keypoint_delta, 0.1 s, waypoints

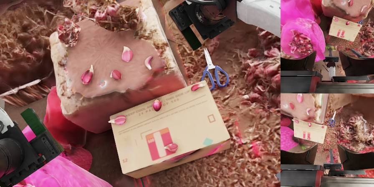R -20 588 402, -26 86 45, 87 1 49, 77. L -374 491 107, -25 88 41, 86 1 50, 87. Camera 1114, -28 87 40, 95 31 0

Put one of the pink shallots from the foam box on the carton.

R434531524493477541491479523
